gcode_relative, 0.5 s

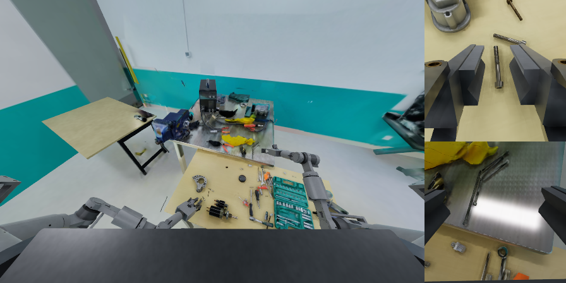R 745 -442 223, 74 1 -67, -1 -100 -2, 74. L 415 110 34, 59 -38 -71, -54 -84 0, 23. Base. Camera 105 1 959, 71 1 -71, 0 -100 -1

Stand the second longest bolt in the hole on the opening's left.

T2 G91 G1 X-5.4 Y-1.2 Z-1.9 A-0.3 B0.0 C2.0 S24.8
